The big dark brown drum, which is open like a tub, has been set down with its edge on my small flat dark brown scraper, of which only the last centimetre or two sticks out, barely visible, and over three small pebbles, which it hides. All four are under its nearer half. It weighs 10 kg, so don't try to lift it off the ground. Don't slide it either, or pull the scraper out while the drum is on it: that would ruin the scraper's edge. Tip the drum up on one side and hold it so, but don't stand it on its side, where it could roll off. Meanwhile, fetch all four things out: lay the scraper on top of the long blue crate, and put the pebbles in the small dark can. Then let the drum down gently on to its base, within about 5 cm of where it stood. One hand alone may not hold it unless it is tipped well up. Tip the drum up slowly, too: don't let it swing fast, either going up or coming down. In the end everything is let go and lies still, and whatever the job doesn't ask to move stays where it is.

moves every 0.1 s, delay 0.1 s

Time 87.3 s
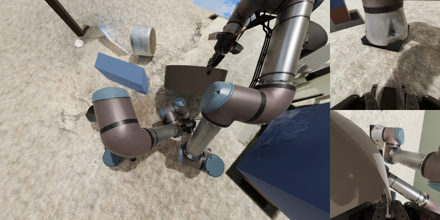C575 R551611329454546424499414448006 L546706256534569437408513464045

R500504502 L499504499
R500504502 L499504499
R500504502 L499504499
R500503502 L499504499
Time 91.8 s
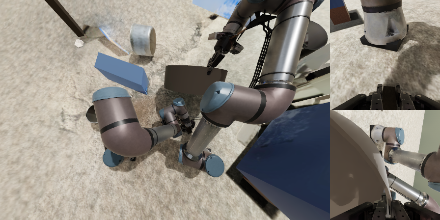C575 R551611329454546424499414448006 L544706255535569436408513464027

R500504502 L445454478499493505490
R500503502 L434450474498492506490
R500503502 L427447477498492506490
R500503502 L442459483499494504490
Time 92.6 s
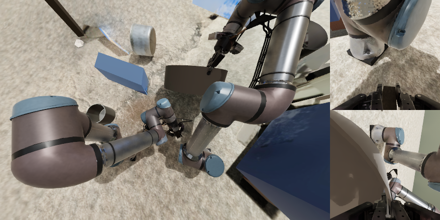C575 R551611329454546424499414448006 L516683247536570438411505454027

R500503502 L442456496499496503490
R500503502 L440455496499496503490
R500504502 L443458496499496503490
R500504502 L441456497499496503490
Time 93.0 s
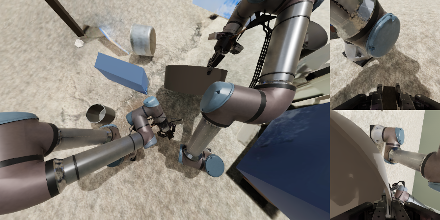C575 R551611329454546424499414448006 L503673246536570439413503451027

R500504502 L454466497499497502490
R500504502 L468477498
R500503502 L482487498
R500503502 L491493499
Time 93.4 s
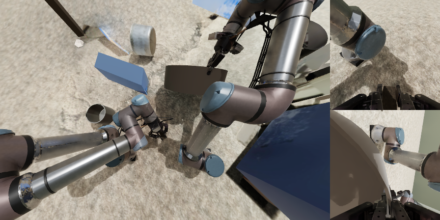C575 R551611329454546424499414448006 L491664246537571439414501449027

R500503502 L496496499
R500504502 L498498500
R500504502
R500504502
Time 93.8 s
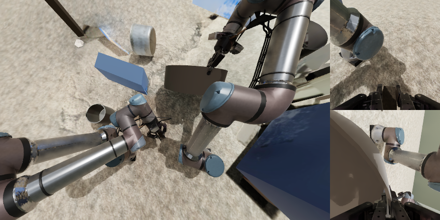C575 R551611329454546424499414448006 L490663245537571439414500448027

R500504502
R500503502
R500503502
R500503502 L503498505501498500490
R500504502 L506494520501495500490
R500504502 L511488543501490500490
R500504502 L514482573500483500490
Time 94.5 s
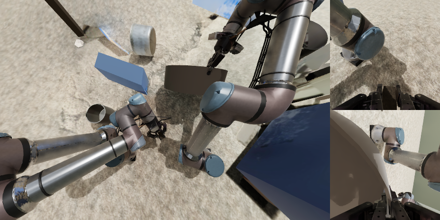C575 R551611329454546424499414448006 L491662248538571441416501446027

R500504502 L512477605500477501490
R500503502 L505473635500471501490
R500503502 L500479613500476501490
R500503502 L487479632500473500490
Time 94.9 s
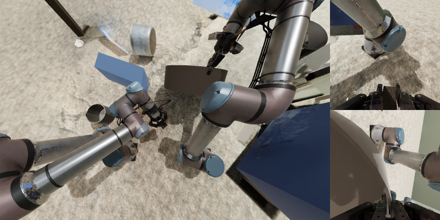C575 R551611329454546424499414448006 L494657269547571448425501433027

R500503502 L468480649500470500490
R500503502 L470485622500475500490
R500504502 L449486640499471500490
R500504502 L457491603499479500490
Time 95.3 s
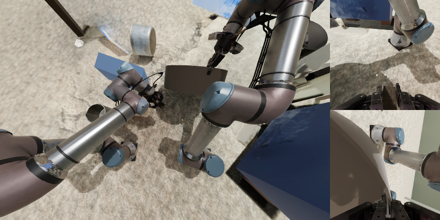C575 R551611329454546424499414448006 L489652301558571460442501418027

R500504502 L436491620499475500490
R500504502 L448495590500481500490
R500503502 L425495607500477500490
R500503502 L405497615500474501490
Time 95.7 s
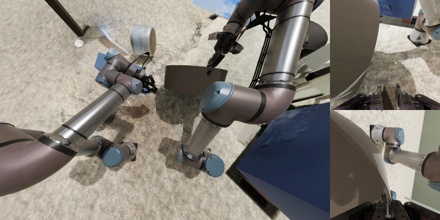C575 R551611329454546424499414448006 L475649330565571473461501408027

R500503502 L418499593500479501490
R500504502 L404501593499478501490
R500504502 L401503584499479500490
R500504502 L421503563499483500490
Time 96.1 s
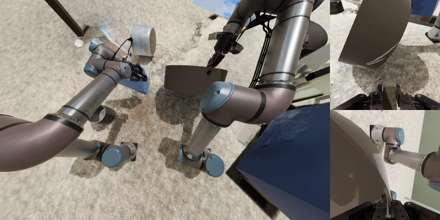C575 R551611329454546424499414448006 L454649355569571486479500402027

R500504502 L424504554500485500490
R500503502 L441504539500488500490
R500503502 L459503526500492500490
R500503502 L474503516500495500490
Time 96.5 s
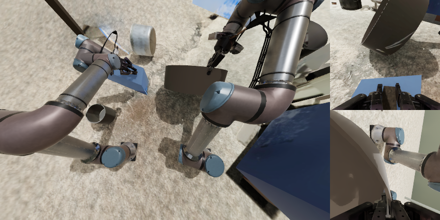C575 R551611329454546424499414448006 L438649366570571493490501400027

R500503502 L486502508
R500504502 L493502504
R500504502 L497501502
R500504502 L499501501
